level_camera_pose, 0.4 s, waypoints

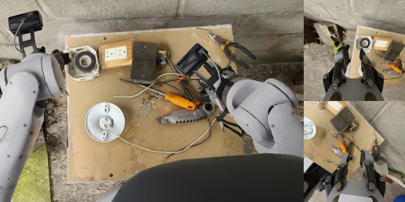R 124 901 201, -34 83 43, 70 -8 71, 32. L -241 918 255, -10 90 43, 96 -2 26, 28. Camera 1065, 0 99 16, 100 0 0
R531725300466583543570492571032 L440729314490590543596498526028

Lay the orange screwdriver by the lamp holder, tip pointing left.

R521733295467590529554493584031 L431721310493583556599500514027
